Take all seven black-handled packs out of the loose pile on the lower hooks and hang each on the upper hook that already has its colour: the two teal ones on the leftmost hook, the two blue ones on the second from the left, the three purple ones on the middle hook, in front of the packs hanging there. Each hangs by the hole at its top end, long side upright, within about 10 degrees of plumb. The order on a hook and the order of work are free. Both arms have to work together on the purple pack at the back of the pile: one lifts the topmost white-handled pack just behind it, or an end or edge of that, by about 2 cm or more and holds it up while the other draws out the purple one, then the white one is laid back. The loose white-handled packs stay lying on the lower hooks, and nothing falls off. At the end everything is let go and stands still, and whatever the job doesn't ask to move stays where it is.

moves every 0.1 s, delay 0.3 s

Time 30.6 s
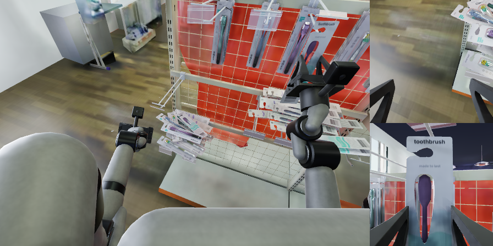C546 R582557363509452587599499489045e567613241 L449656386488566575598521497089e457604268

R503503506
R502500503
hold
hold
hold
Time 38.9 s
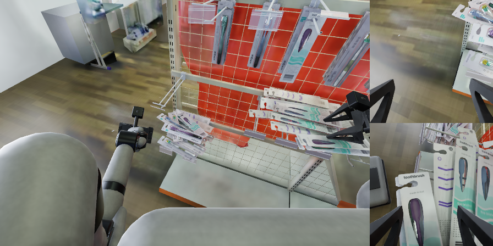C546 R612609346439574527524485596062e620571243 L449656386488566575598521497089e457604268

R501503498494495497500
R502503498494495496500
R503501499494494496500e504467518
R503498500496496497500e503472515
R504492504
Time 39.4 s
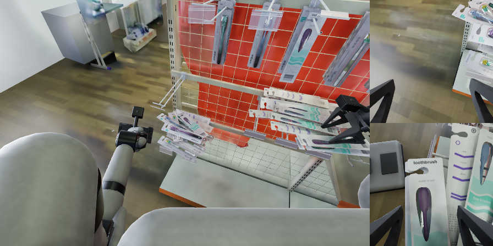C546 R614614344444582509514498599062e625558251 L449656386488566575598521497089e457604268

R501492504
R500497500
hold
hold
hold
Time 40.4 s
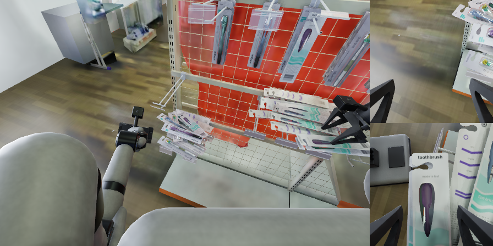C546 R615615344447584502509503600062e625551255 L449656386488566575598521497089e457604268

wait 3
R502506500499499500500
R504511500
R504510502
R503507501
R501506501
R501507499499499500500e499497506
R501505498e499494506
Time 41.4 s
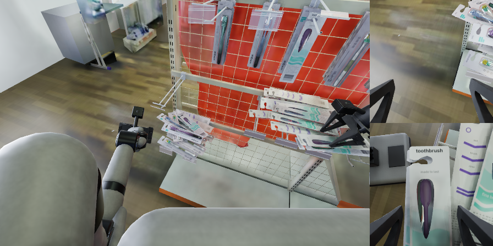C546 R616618344446584502509503600062e625553256 L449656386488566575598521497089e457604268

R502502501
R502501504
R502505501
R501505500
R501503499e500496503
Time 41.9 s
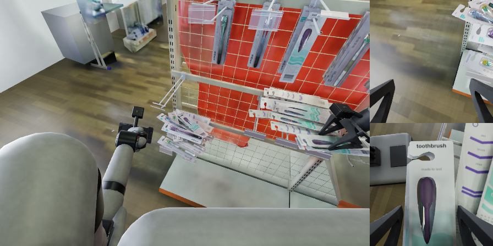C546 R616621343446584500508505600062e624554258 L449656386488566575598521497089e457604268

R500502499e500495502
hold
R503498501
R503498501
R501498500
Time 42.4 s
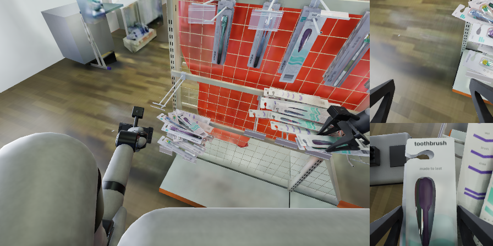C546 R615623343445584500507505600062e624554258 L449656386488566575598521497089e457604268

hold
hold
hold
hold
R500499500500500500478
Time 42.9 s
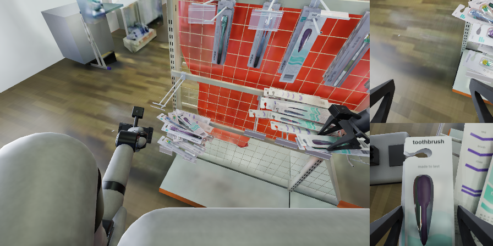C546 R616623344446584500508504600062e624554258 L449656386488566575598521497089e457604268

R500499500500500500478
R500499500500500500489
hold
hold
hold
R500499500500500500505
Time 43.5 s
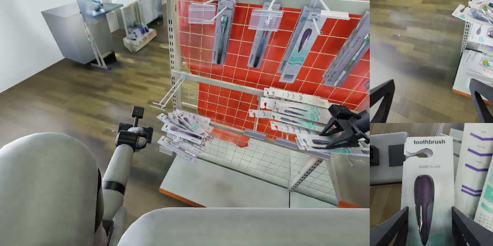C546 R616623344446584500508504600045e624553258 L449656386488566575598521497089e457604268

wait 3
R499491499
R498484497
R498479496
R499479495
R500488496
R500496497
R499500498
R498500499
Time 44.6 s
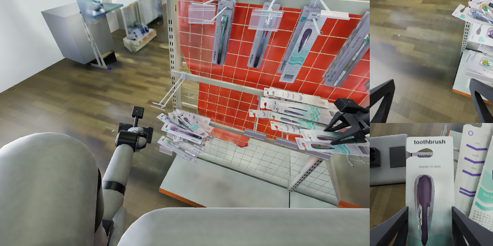C546 R616615342447585501508504600045e625544257 L449656386488566575598521497089e457604268

R498499500
R498499500
R498499500
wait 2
R494494513503500500500
R488489527506501500500
R485486534508502500500
R490488523506501500500
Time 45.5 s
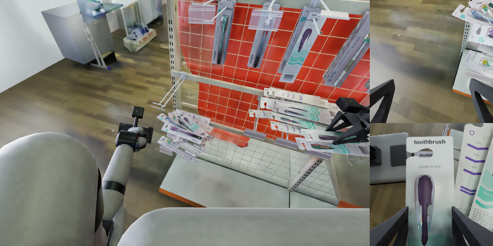C546 R616615343447585501508503600045e625543258 L449656386488566575598521497089e457604268

R491486522507501501500
R490484527508503502500
R488481533510503504500
R494486522507502502500
R492485524509504504500
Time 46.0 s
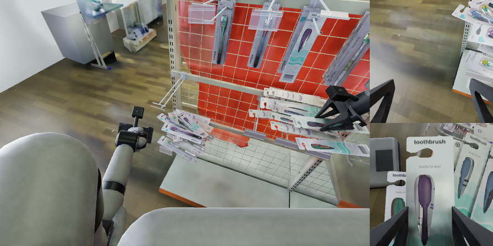C546 R610611353445583510509494599045e624551259 L449656386488566575598521497089e457604268

R486480533513506507500
R481476536515506510500
R483473533515507510500
R484475529515508511500
R481478525514507512500
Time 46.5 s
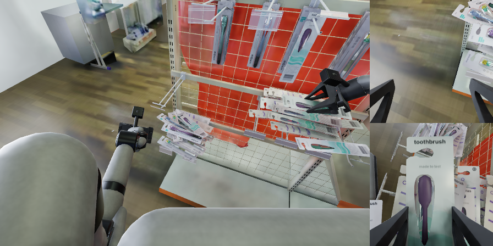C546 R602601369438573529516475595045e621558263 L449656386488566575598521497089e457604268

R476482521513507513500
R476485518512507513500
R476485514512507512500
R477485513512508512500
R475488509512509513500
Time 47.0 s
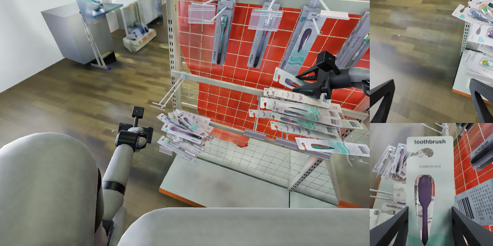C546 R592590382432549554535456583045e618567265 L449656386488566575598521497089e457604268

R475491507511509513500
R476494503510509513500
R478494501510510513500
R479495496510510513500
R480497494509511512500
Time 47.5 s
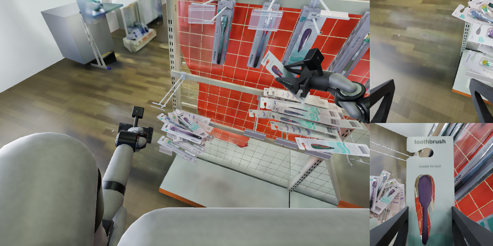C546 R581584387433522570554450568045e613578263 L449656386488566575598521497089e457604268

R482498491509511512500
R484496488509510512500
R490494485509511513500
R492493484509511513500
R498492481509511513500
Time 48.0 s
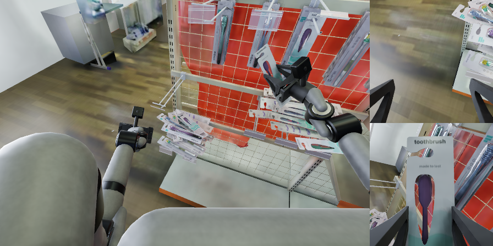C546 R571580385447491585578456544045e603592256 L449656386488566575598521497089e457604268

R501491480508511513500
R506489478507511513500
R509487477508511513500
R515486476508511513500
R519485476507511514500
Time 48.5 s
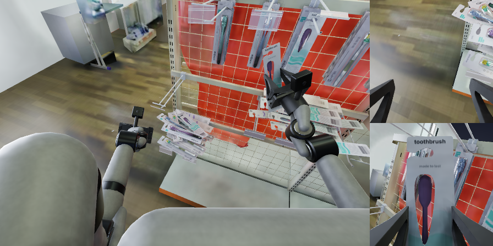C546 R569576376470468590593471521045e593602248 L449656386488566575598521497089e457604268

R521483477506510513500
R519484481505509511500
R516487484504507508500e471510490
R510492490503504505500e471509494
R507487498501502502500
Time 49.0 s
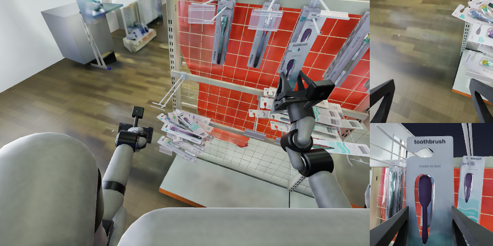C546 R577568364495453588600492502045e584607239 L449656386488566575598521497089e457604268

R505479503
R503477503
R500481503e492502508
R500493503e490502505
R502496502
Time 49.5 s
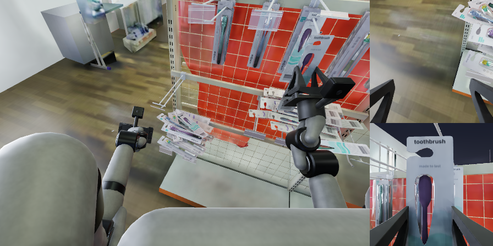C546 R582562361504449586600500495045e576610237 L449656386488566575598521497089e457604268

R500499501
hold
hold
hold
hold
hold
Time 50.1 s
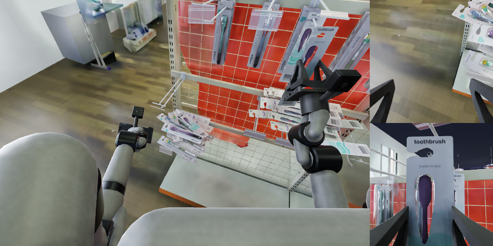C546 R582559361503449586600500497045e575611239 L449656386488566575598521497089e457604268

R500498501
R500498501
hold
hold
hold
R502499499498500501500
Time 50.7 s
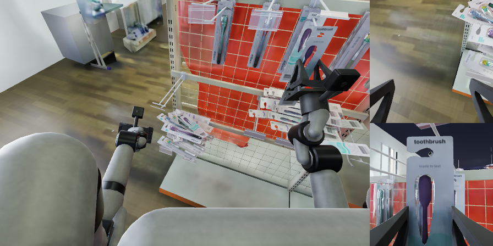C546 R581559362503449586600499496045e575611239 L449656386488566575598521497089e457604268

R502499498495500501500
R502497499496500501500
R501498501
R502500505e495500504
R503500506e494501506
R503500505
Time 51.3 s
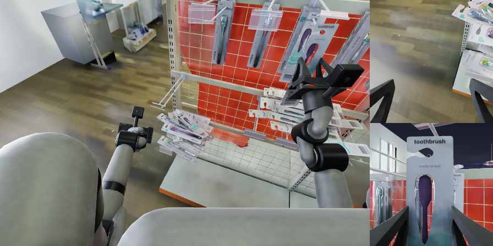C546 R582558362503453588600499496045e575611239 L449656386488566575598521497089e457604268

R503503505
R504503506
R504502506
R503501503
hold
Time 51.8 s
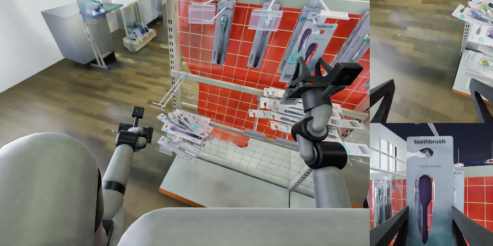C546 R583558364503454589600500496045e574611241 L449656386488566575598521497089e457604268

hold
hold
hold
hold
hold
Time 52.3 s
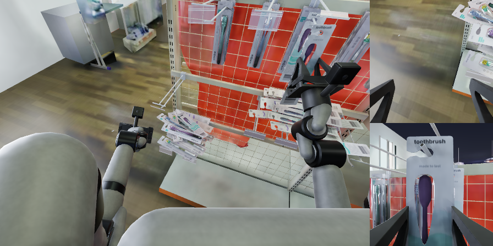C546 R584559365503454589600499496045e574611242 L449656386488566575598521497089e457604268

hold
R504501505500502500500
R508504511500504500500
R512503522500504500500
R513500530500503500500
R511497527500503500500
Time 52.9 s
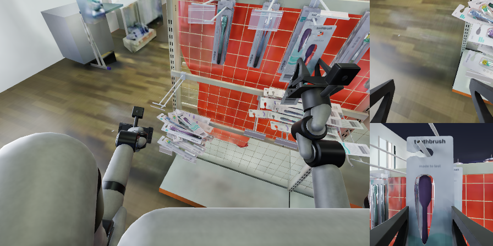C546 R585560367504454589600500495045e574611244 L449656386488566575598521497089e457604268

R511498527e494495528
R511498528501503501500e493494529
R511500527
R506498515
R505498512500501500500
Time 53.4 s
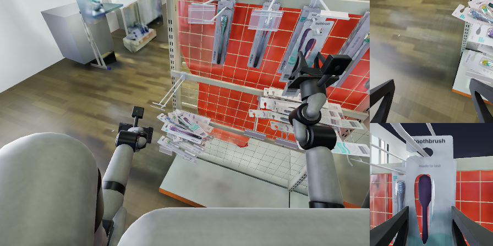C546 R591561380509454588599499490045e574609255 L449656386488566575598521497089e457604268

R506498513
R507498514500502499500
R506498511e495495512
R504498509e494496510
R505498507
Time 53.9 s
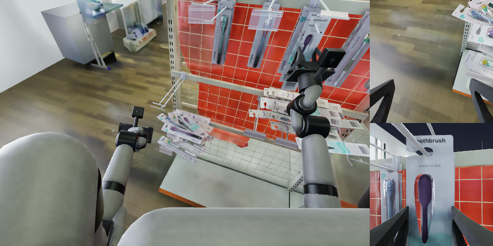C546 R594562388510454588599500488045e573607264 L449656386488566575598521497089e457604268

R504498507500502500500
R505498506
R504498507
R503498504
R502498502
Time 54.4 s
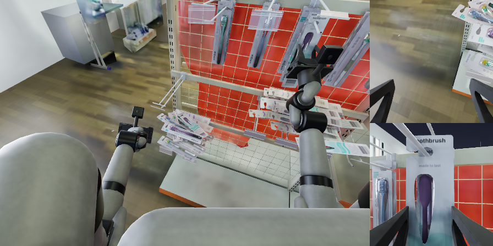C546 R596562393512454588599499487045e572605269 L449656386488566575598521497089e457604268

R502498500
R501498500
R501498500
R501498500
R501498500
R501498500
R501498500
hold
R501499500500500500517
R501499500500500500518
R500499500500500500512
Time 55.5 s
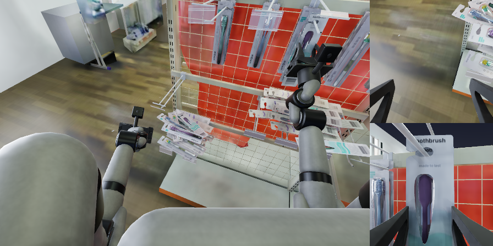C546 R597562394512454588599499486045e572605270 L449656386488566575598521497089e457604268

hold
hold
hold
hold
R496504486
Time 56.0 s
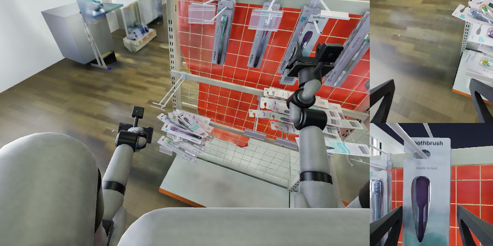C546 R598562394513454588599499485061e572605270 L449656386488566575598521497089e457604268

R493509472
R494511476
R502517488493496497500
R509514494488491492500
R513514495486489490500
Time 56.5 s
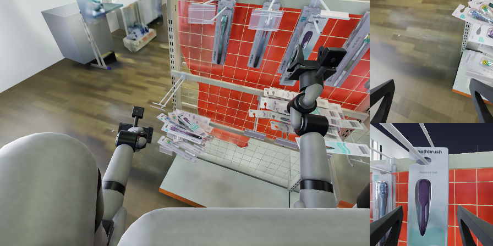C546 R597563388513453587599500485061e572607265 L449656386488566575598521497089e457604268

R510517497486489490500
R506520499485489491500
R507518500485489491500
R505516501486489491500
R505518501485489492500
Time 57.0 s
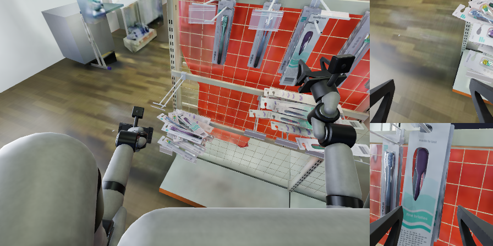C546 R600570386497468595599487499061e580607258 L449656386488566575598521497089e457604268

R506521502484489493500
R507518502485489492500
R505517502485489492500
R505518502484490492500
R506518501484490492500
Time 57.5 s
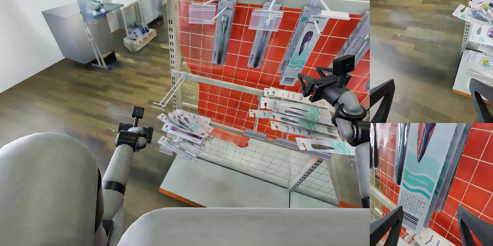C546 R603581386475496597594475523061e592601255 L449656386488566575598521497089e457604268

R505517500485490492500
R504518499484490492500
R503519498483490492500
R506517497484490492500
R507516497484491492500
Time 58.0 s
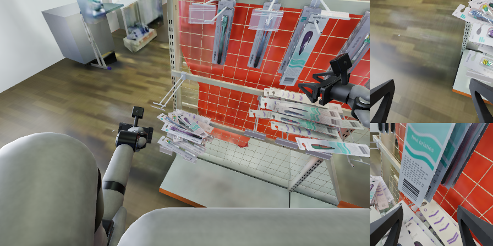C546 R606591387458527587583472549061e605590258 L449656386488566575598521497089e457604268

R507517495484491492500
R507516494484491492500
R509514493484492491500
R508513492484492492500
R508511492484492492500
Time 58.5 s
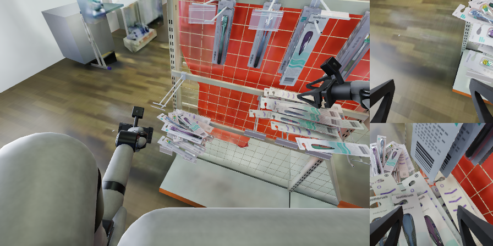C546 R607602385449555566569480569061e612578264 L449656386488566575598521497089e457604268

R509510491484492492500
R506502495491496495500
R507500496492497495500
R506505493489496495500
R505506492489496496500
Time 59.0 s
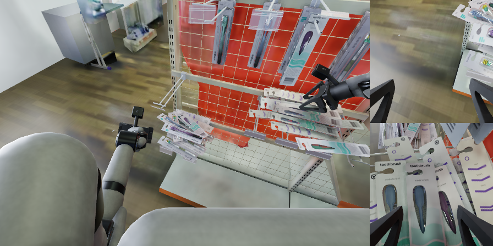C546 R610611381449576542556492582061e615567271 L449656386488566575598521497089e457604268

R503499497495498497500
R501501497495498498500
R502505494493497497500
R502504494492497497500
R501501496492497497500
